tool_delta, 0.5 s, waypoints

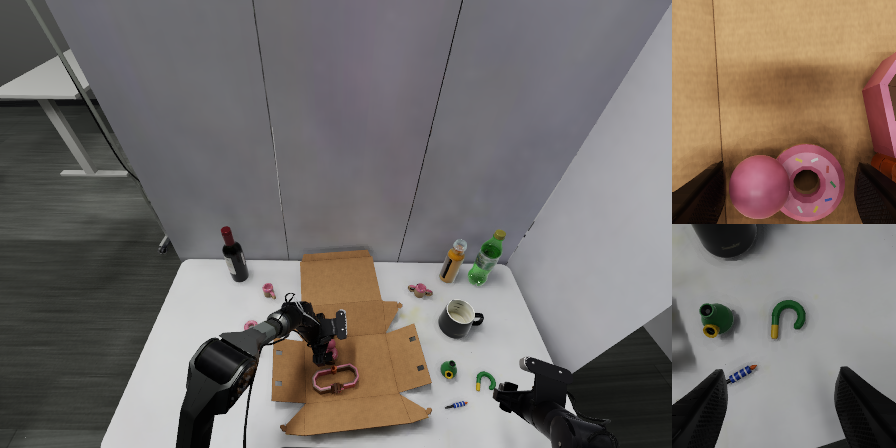R 394 739 229, 12 82 56, 95 6 -30, 58. L -10 918 407, 36 93 1, 3 0 -100, 72. Camera 945, 1 71 71, 100 -1 0

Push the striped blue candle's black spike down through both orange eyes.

R482488538502471536478 L485505422507498482499
